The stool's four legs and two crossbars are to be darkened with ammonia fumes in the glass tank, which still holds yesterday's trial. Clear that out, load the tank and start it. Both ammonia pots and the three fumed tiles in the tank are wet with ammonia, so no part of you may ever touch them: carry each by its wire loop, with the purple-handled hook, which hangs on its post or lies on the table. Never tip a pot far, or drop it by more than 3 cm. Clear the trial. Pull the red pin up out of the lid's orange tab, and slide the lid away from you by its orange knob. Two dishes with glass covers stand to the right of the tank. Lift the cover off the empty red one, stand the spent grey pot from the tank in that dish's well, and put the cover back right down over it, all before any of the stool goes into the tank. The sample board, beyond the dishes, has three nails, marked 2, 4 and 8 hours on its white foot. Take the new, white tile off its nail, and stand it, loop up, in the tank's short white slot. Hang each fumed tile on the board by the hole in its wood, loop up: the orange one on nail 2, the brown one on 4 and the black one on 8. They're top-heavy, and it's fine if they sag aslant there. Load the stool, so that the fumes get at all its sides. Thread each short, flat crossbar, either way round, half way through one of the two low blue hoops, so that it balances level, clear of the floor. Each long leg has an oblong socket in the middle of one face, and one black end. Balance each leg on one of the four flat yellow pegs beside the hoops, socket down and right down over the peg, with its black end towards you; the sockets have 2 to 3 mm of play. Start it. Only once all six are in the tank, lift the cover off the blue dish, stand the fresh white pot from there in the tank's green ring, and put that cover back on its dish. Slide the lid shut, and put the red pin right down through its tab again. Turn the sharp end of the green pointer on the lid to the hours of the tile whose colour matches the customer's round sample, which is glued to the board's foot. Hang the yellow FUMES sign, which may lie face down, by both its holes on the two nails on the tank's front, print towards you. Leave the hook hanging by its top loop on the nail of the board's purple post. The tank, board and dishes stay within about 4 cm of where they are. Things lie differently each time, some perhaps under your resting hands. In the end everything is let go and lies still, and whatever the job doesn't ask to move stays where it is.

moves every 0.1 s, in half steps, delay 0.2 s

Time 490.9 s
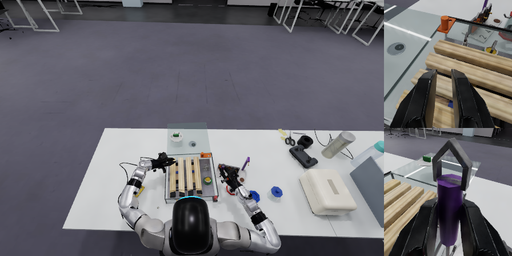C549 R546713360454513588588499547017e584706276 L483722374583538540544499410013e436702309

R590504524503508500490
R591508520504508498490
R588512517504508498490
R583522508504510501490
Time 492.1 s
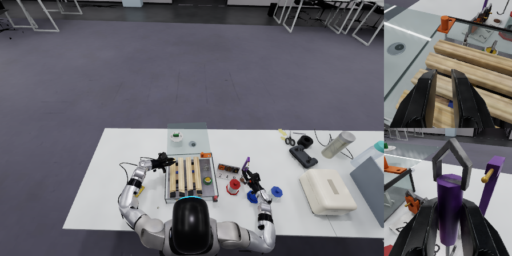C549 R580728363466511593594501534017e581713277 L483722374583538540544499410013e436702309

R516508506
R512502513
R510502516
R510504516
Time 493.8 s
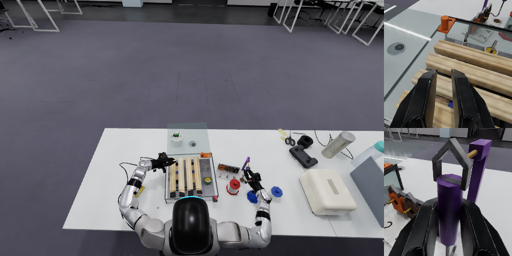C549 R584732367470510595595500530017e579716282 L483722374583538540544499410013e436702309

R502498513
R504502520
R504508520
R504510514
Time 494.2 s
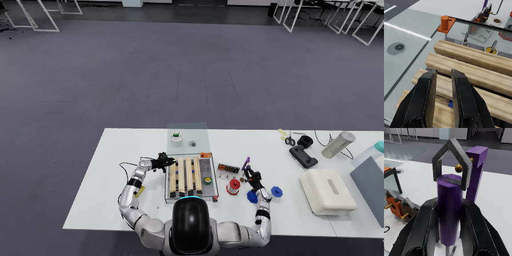C549 R585731368470508595595500530017e579716283 L483722374583538540544499410013e436702309

R504510511
R501508511
R501506514
R499506510
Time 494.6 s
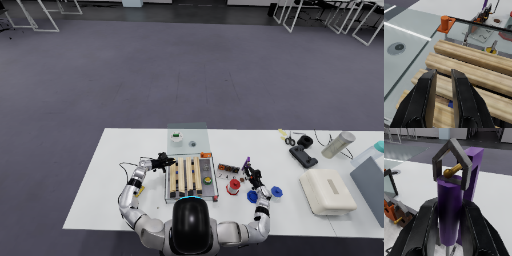C549 R585731371470508595595500530017e578716287 L483722374583538540544499410013e436702309

R499510504
R497512503
R497512503
R496514502
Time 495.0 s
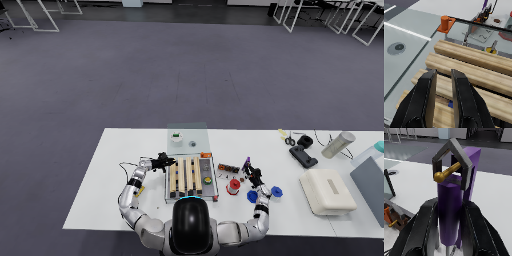C549 R586732373470509595595500530017e578716289 L483722374583538540544499410013e436702309

R497512500
R496508499
R497504500
R494502500
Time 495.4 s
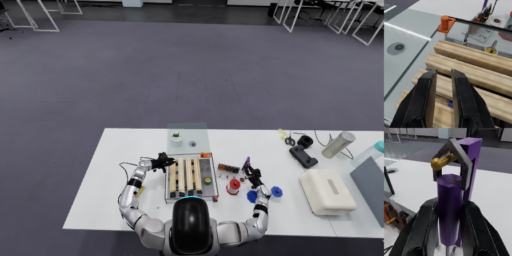C549 R586733373470509595596501530017e577717290 L483722374583538540544499410013e436702309

R494504500
R494504500
R496504499
hold
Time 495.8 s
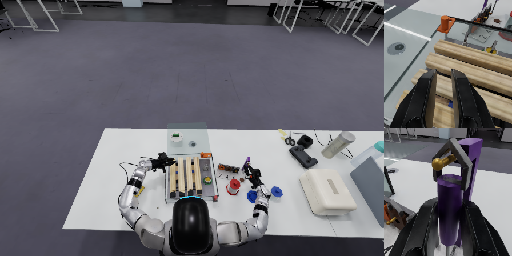C549 R586733373470509595595500530017e577717290 L483722374583538540544499410013e436702309

hold
hold
hold
R500500500502500501534
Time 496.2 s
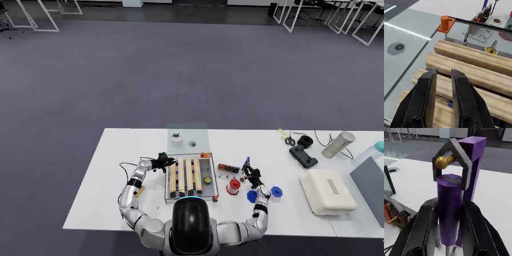C549 R585734373470509595595500531017e577717290 L483722374583538540544499410013e436702309

R500500500502500501534
R502500501500500500526
R502498501500500500507
hold
hold
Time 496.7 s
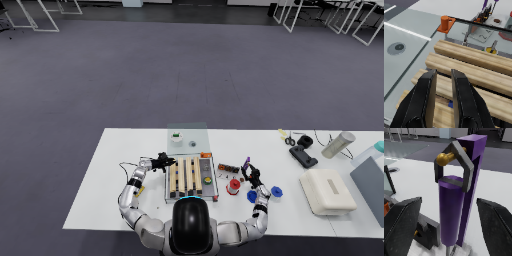C549 R585734373469509595595500531049e577717290 L483722374583538540544499410013e436702309

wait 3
R507498485
R511496472
R510492469
R504488483
R505488485
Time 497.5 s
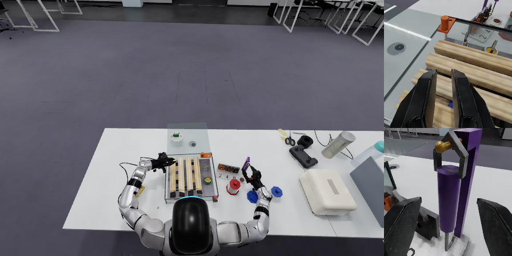C549 R587735370470511595595500531050e578717288 L483722374583538540544499410013e436702309

R506492484
R507492482
R507492485
R507492485502502501500
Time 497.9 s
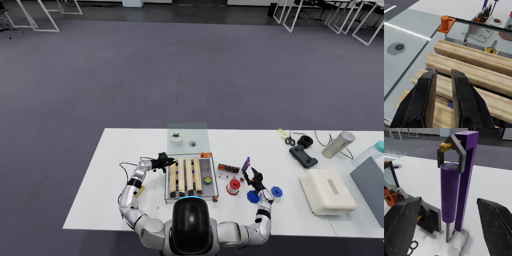C549 R588734367469510595595501531050e579716284 L483722374583538540544499410013e436702309

R509492484
R506492487
R505494494
R503496497
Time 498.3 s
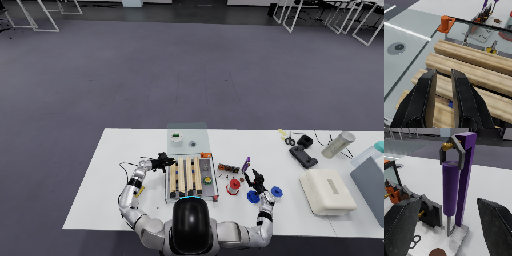C549 R588733364469510595595501531050e579716282 L483722374583538540544499410013e436702309

R504498498
R504498498
R504498498
R504498498
hold
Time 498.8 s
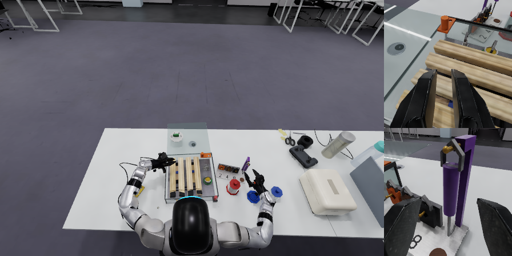C549 R588733364469510595595501531050e580716281 L483722374583538540544499410013e436702309

hold
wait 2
R523502480496508499500
R545502457491516498500
R549498455490516499500
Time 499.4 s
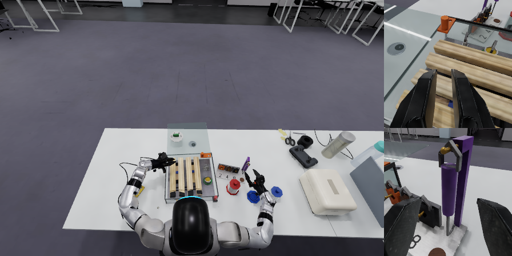C549 R589733363470510595596501530050e580715280 L483722374583538540544499410013e436702309

R548490457492516501500
R553492453492518501500
R552494455493518499500
R553492456494518500500
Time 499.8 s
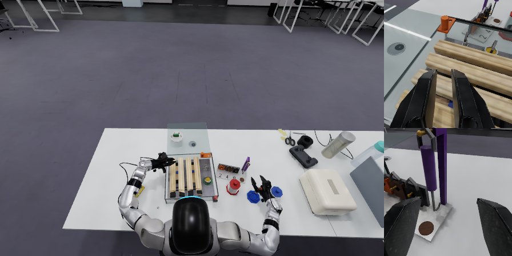C549 R598734354480518596598502520050e582711273 L483722374583538540544499410013e436702309

R557496452493520499500
R554498452492518501500
R556502453492520501500
R558504450490520499500
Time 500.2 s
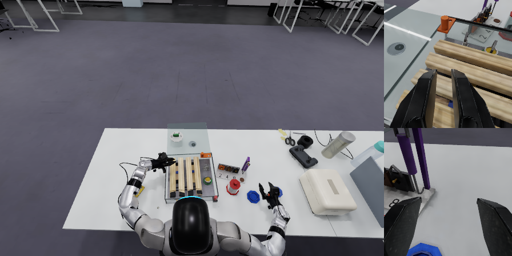C549 R607734345491524597600502509050e582707267 L483722374583538540544499410013e436702309

R556506450491518498500
R539504467496512499500
R532504472496512499500
R530506471494512500500
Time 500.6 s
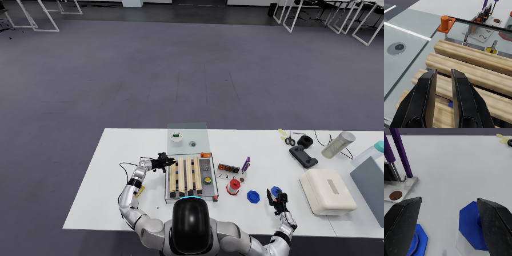C549 R616734337501529596600502498050e582705264 L483722374583538540544499410013e436702309

R530506471494510500500
R529506475494510500500
R525506477496508499500
R520504480496508499500
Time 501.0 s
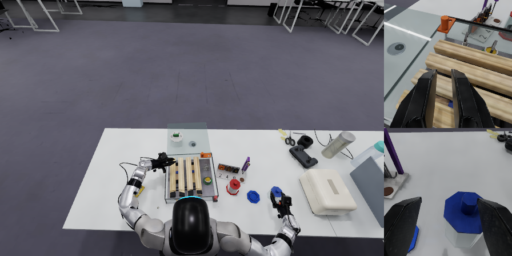C549 R620735334506531595600502493050e582704263 L483722374583538540544499410013e436702309

R520504480496506499500
R520504480496506499500
R520506480496506499500
R514504483497506500500
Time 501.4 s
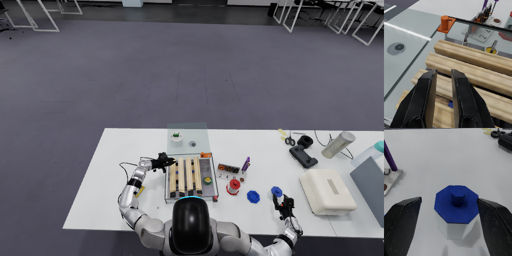C549 R623735331509533594600501490050e582704263 L483722374583538540544499410013e436702309

R510504488
R508504491
R506504492
R506504492
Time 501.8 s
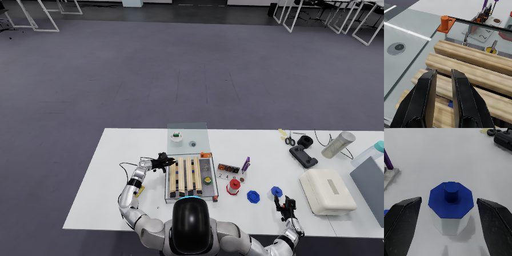C549 R624735330510533594599501489050e582703263 L483722374583538540544499410013e436702309

R505504491
R504504493
R502502494
hold
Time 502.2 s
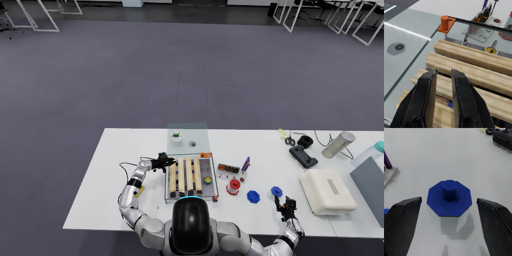C549 R625735329511534593599501488050e582703263 L483722374583538540544499410013e436702309

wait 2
R503510515
R504518529
R502520523
R503524515493498499500
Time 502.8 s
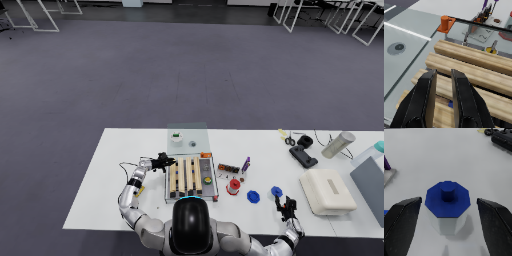C549 R625736331512532594599502487050e582704264 L483722374583538540544499410013e436702309

R502522520494498498500
R502520525
R501516514
R499514510
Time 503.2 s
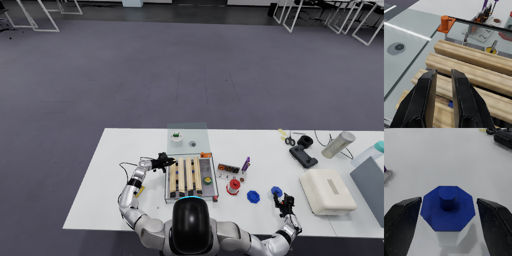C549 R626739335512533594599502487050e583707269 L483722374583538540544499410013e436702309

R498512512
R498512514
R500514513
R500516513
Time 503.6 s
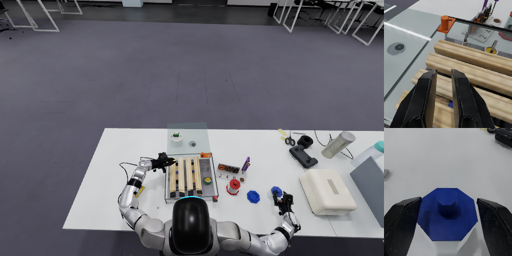C549 R626740338512533593599501487050e583708272 L483722374583538540544499410013e436702309

R498514512
R496510507
R496506505
R496504505
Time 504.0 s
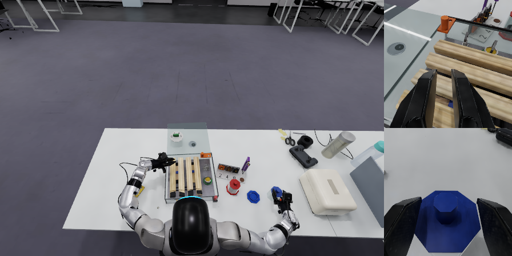C549 R627742340512534593599501487050e583709275 L483722374583538540544499410013e436702309

R496504505
R495502503
R495502503
R495500503
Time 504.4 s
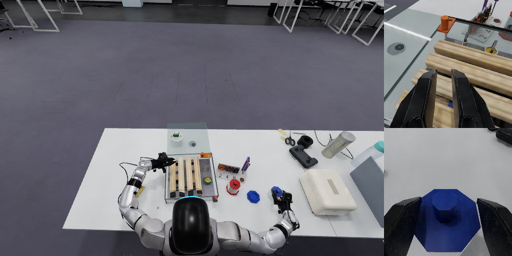C549 R627742340512534593599501487050e583710276 L483722374583538540544499410013e436702309

hold
hold
R500500500500500500460
R502500501500500500460
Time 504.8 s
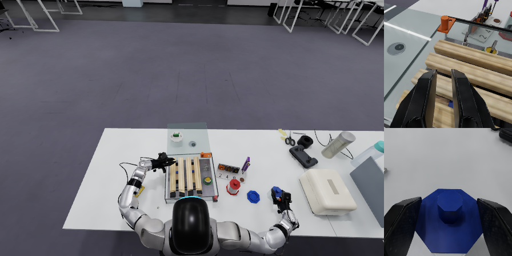C549 R626742340511535593599501488050e583710276 L483722374583538540544499410013e436702309

R502500501500500500465
R501500498500500500483
R501500498500500500483
R500500500500500500483
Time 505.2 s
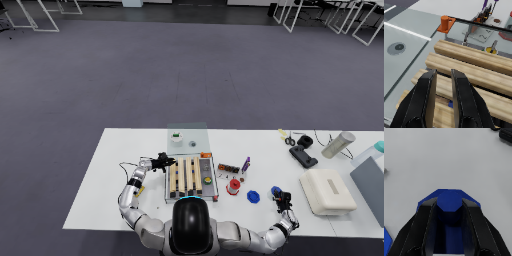C549 R626743340511535593599501488018e583709276 L483722374583538540544499410013e436702309

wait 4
R500476500
R500450500
R499428504
R495414515507500501490
R477440512509500502490
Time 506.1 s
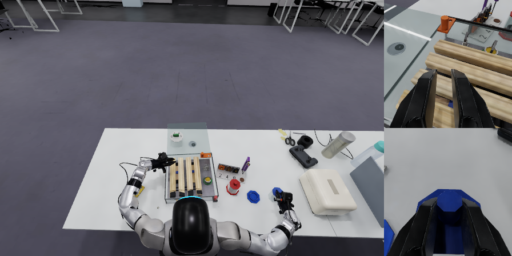C549 R626739338511538592599500488018e584706273 L483722374583538540544499410013e436702309

R455468509509500502490
R437482509509500502490
R430482511509500502490
R423480510510500501490
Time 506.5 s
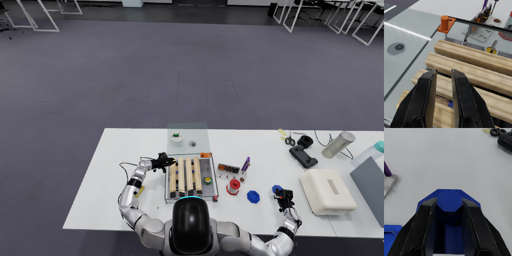C549 R622733338511539592599500488018e584700266 L483722374583538540544499410013e436702309

R420480508510502501490
R445480506508502499490
R451482505508500499490
R457486501507502498490
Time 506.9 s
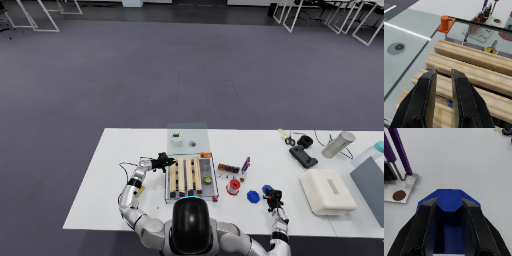C549 R608733339511538592599501488018e582699258 L483722374583538540544499410013e436702309

R453490497
R462488499506502500490
R479486500506502500490e490512487
R494498500e492518494
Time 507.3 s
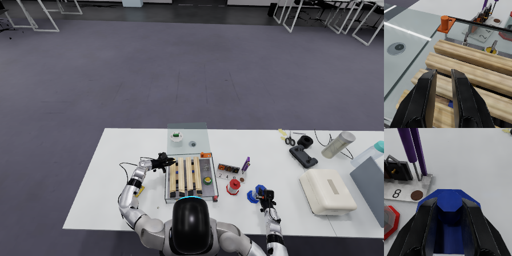C549 R600733339511537592599501488018e580699255 L483722374583538540544499410013e436702309

R503508500
R506512500
R507508498
R507504498
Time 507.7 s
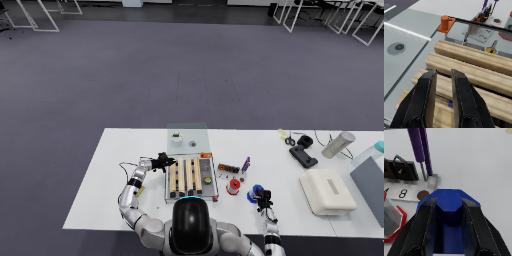C549 R597734339510536593599502488018e579701254 L483722374583538540544499410013e436702309

R506506500
R506508500
R506510500
R504504498
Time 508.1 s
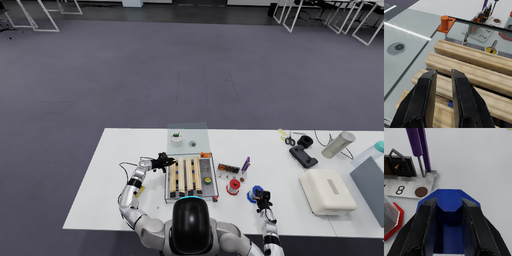C549 R597736339511537592599502488018e579702255 L483722374583538540544499410013e436702309

R504498498
R504492498
R506492500
R506492500
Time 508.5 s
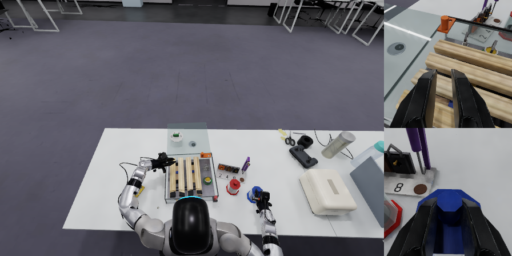C549 R597738339511537592599501488018e579703255 L483722374583538540544499410013e436702309

R506492500
R504492501
R503494500
R503496500
hold
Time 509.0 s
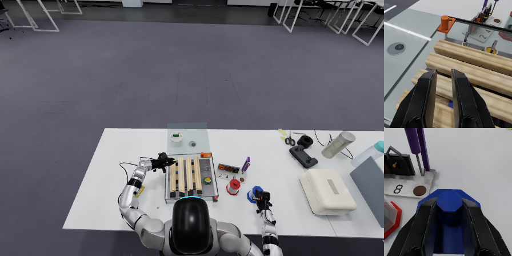C549 R598738339511535593599501487018e579704255 L483722374583538540544499410013e436702309

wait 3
R498504499
R497506500
R497508500
R497512497
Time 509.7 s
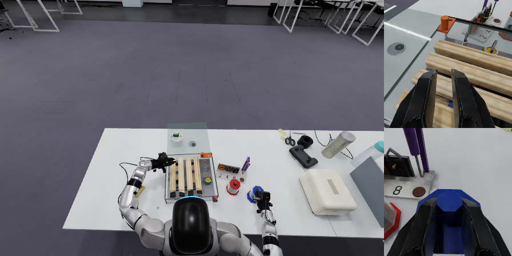C549 R598737339512535593599501487018e579704255 L483722374583538540544499410013e436702309

R500514497
R498516499
R500518500
R498520499
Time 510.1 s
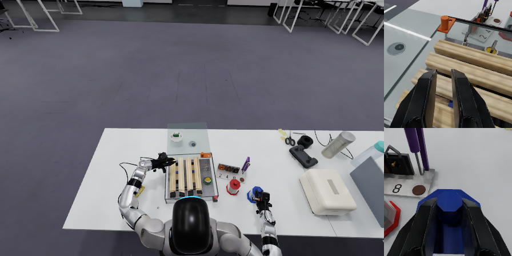C549 R598739338512535593599501487018e578705255 L483722374583538540544499410013e436702309

R498516499
R498510499
R498506499
R498504499
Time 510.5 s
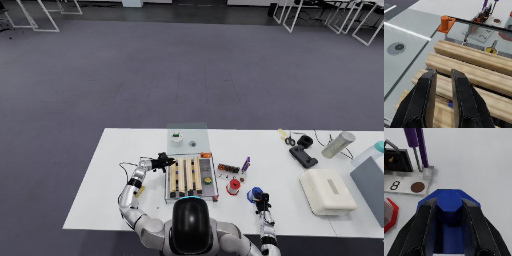C549 R598741338512535593599501487018e578706255 L483722374583538540544499410013e436702309

R498504499
R499504502
R499504502
hold
hold
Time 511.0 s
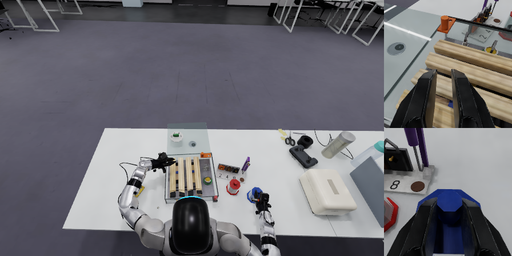C549 R598741338512535593599501487018e578706255 L483722374583538540544499410013e436702309

R498502499500500500533
R500502497500500500533
R500502500500500500525
R500500500500500500506
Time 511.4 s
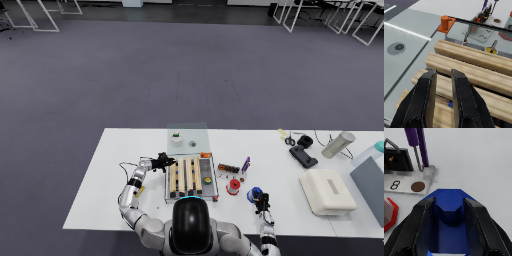C549 R598741339512534593599501487034e578707255 L483722374583538540544499410013e436702309

hold
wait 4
R497486482
R496472462
R494458455
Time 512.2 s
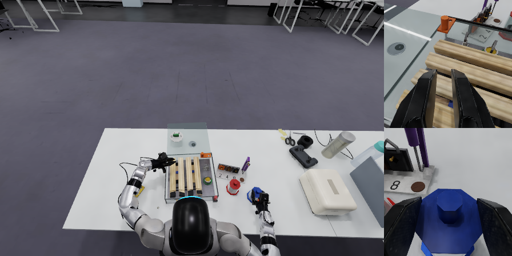C549 R598741338512535593599501487049e578706254 L483722374583538540544499410013e436702309

R493450459
R495462478
R497478495
R499490504
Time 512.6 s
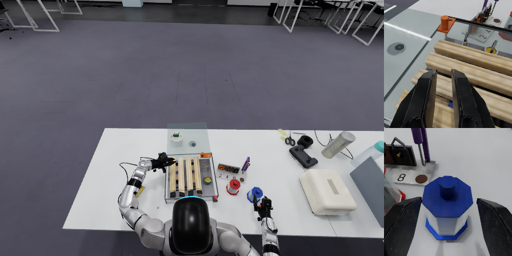C549 R597736329512536592599500487049e575700248 L483722374583538540544499410013e436702309

R500496500
hold
hold
hold
